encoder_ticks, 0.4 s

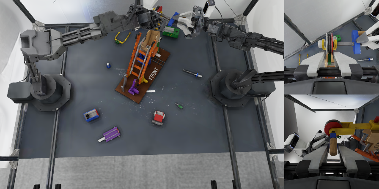R joints -52 -25 53 -53 -45 133, 201 -148 312, 29 96 1, 2 1 -100, 20. L joints 11 21 -30 40 68 -53, 215 -61 320, 64 -38 -67, -53 -85 -2, 16. Camera -319 -13 968, 30 1 -95, -2 -100 -1
1455,1769,2656,1450,1540,3563,20,2175,2282,1710,2499,2825,1450,16

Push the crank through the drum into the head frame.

1467,1796,2635,1468,1542,3546,0,2175,2282,1710,2498,2825,1451,0
